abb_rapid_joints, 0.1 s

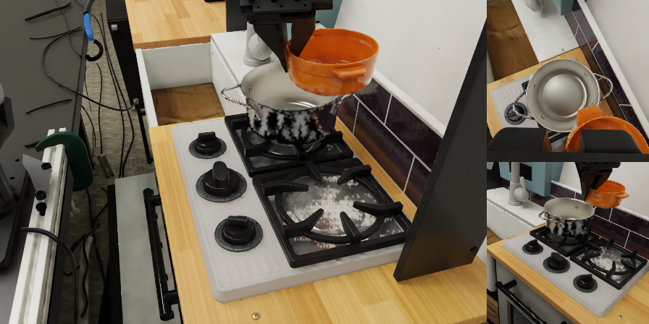R joints -16 102 99 -77 -30 -81, 358 -54 158, 29 44 -85, 91 -41 10, 4. Camera 210 -445 343, 19 77 -61, 97 -24 0
MoveAbsJ [-16.4,101.7,99.2,-77.0,-30.5,-80.7], vmax, fine, tool0;
g_MoveTo 4.3;

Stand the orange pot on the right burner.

MoveAbsJ [-24.5,99.9,90.9,-70.6,-30.3,-79.3], vmax, fine, tool0;
g_MoveTo 0.0;
